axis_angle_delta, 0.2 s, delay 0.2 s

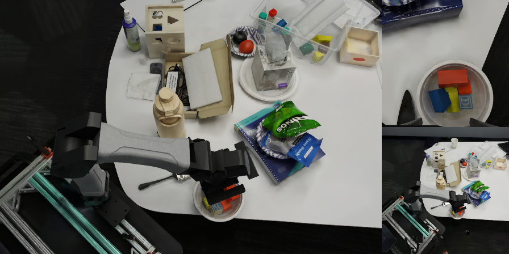R 225 -241 116, 28 -19 -94, -52 -85 2, 72. Camera 20 -348 978, 32 29 -90, 65 -76 -1

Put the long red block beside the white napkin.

position: 2.2 -3.2 -1.9; rotation: -0.25 -0.73 0.64 4.7; gripper: 7.4
